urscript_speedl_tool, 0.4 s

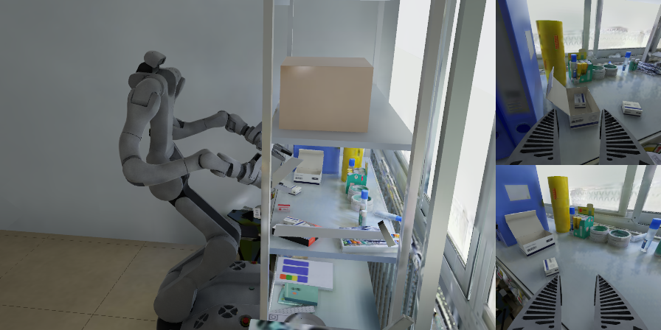R 158 739 1747, 78 47 42, 47 3 -88, 61. L 195 715 2092, 81 41 -42, -46 0 -89, 78. Base. Camera 828, 0 34 94, 100 0 0

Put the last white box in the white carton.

speedl(in_tool([0.019, -0.070, 0.062, 0.41, 0.02, -0.23]), a=5) # right
rq_move(123) # right
speedl(in_tool([-0.013, 0.008, -0.014, -0.04, 0.01, 0.02]), a=5) # left
rq_move(85) # left
set_base([0.000, 0.000, 0.000])
